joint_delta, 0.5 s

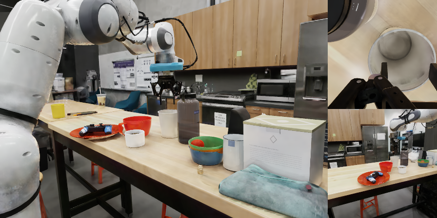R joints -18 20 24 -81 -9 101 -19, 666 5 159, -1 -2 -100, -42 91 -1, 56. Camera -180 -481 282, 85 51 -15, 51 -86 -4

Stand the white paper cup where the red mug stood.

R503518499525503492500501
